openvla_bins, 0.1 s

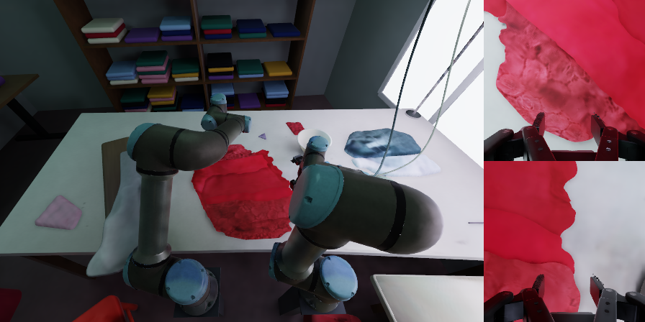R 290 139 989, 0 65 76, 90 -33 28, 59. L -111 -96 1183, 0 65 76, -59 62 -52, 60. Camera 909, 0 -65 -76

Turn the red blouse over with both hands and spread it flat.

128 128 128 128 128 128 174 153 131 126 127 135 136 175
